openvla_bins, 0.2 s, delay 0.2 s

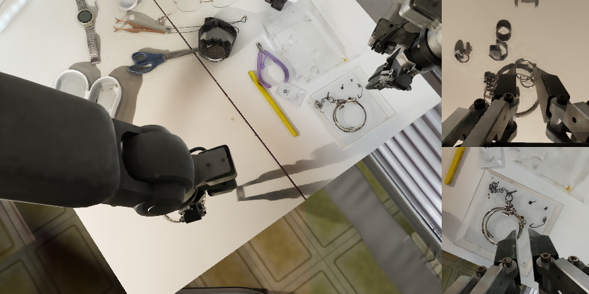R 271 -115 848, -25 19 95, 40 -87 28, 14. L -39 93 827, 14 22 97, 28 93 -25, 18. Camera 866, 6 -27 -96

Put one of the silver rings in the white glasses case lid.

128 128 128 128 128 128 40 111 113 120 128 130 134 0
